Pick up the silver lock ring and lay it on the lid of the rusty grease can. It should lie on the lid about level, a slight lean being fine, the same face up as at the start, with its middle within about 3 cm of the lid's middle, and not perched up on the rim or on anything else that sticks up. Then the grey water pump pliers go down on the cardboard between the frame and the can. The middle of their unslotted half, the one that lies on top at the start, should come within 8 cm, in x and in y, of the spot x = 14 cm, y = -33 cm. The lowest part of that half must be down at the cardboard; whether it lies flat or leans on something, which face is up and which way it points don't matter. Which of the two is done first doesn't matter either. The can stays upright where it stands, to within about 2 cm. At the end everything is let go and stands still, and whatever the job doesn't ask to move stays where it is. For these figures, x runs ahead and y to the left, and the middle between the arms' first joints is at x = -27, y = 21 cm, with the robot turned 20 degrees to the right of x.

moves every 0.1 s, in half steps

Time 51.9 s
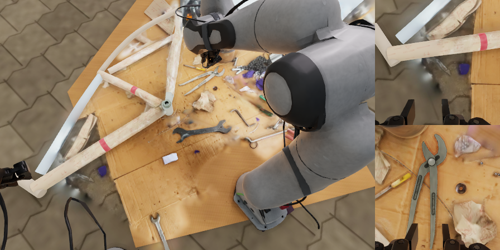C570 R519701394500600500562500422030e554576296 L387652267492598516589500546034e456587154

R494502503
R493502504
R493500504
R493500504
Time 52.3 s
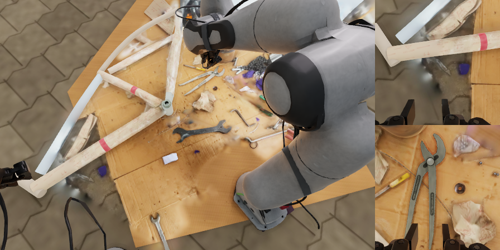C570 R519701394500600499562499422030e554576296 L387652267492598516589500546034e456587154

R494498505
R495498507
R497498506
hold
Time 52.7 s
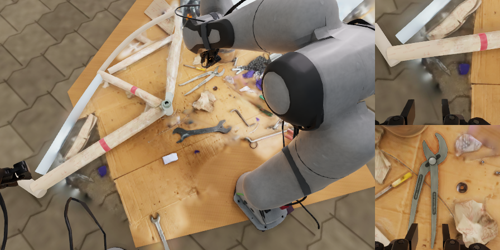C570 R518701395500600499562500421030e554576297 L387652267492598516589500546034e456587154

hold
hold
hold
hold
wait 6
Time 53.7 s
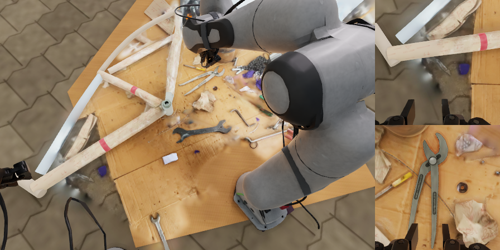C570 R518701395500600499562499422030e554576297 L387652267492598516589500546034e456587154

hold
hold
hold
hold
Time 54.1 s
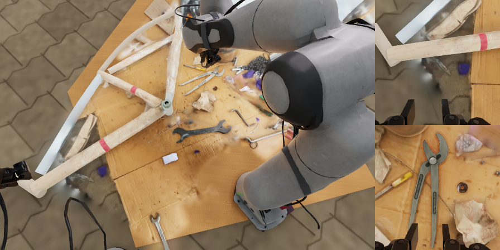C570 R518701395499600499562499422030e554576297 L387652267492598516589500546034e456587154

done
